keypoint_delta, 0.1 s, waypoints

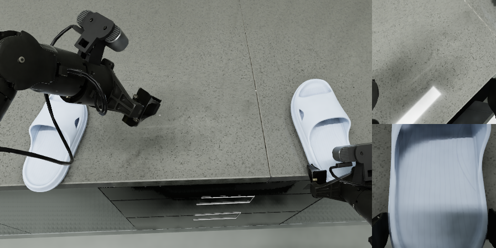R 298 604 208, -7 69 72, 99 -2 12, 88. L -91 444 283, 47 81 36, 75 -15 -64, 99. Camera 633, 0 89 45, 100 0 0

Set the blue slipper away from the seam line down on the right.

R501513504538503497458509487 L500500500504500497496500503
